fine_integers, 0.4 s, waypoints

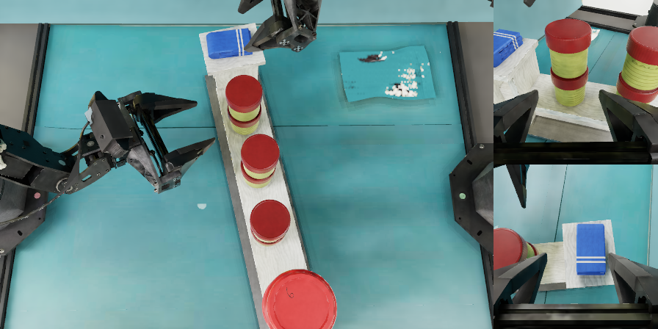R 225 0 234, -10 68 -73, 99 15 0, 64. L 89 83 172, 45 -87 -21, -89 -46 -1, 63. Camera -166 1 797, 29 1 -96, 0 -100 -1
22479,27,23360,-16232,-18891,-6508,6391,8907,8313,17168,17371,-10679,14129,6324

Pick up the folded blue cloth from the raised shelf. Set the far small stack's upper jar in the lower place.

23781,732,22296,-16294,-18629,-6751,6460,9271,8132,17243,17428,-10537,14152,6460
